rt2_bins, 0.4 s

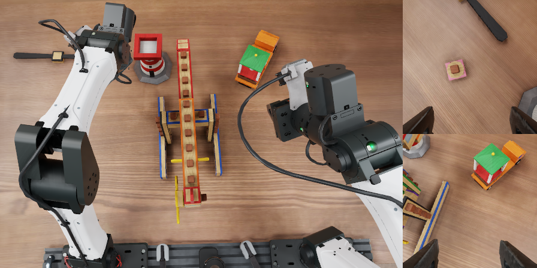R 289 -150 265, 60 21 -77, 32 -95 0, 49. L 451 251 133, 32 39 -86, 76 -65 -2, 61. Camera 27 25 885, 31 -2 -95, -3 -100 1

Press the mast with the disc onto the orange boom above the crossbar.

0 128 128 128 128 128 128 121 131 145 102 125 124 155 90
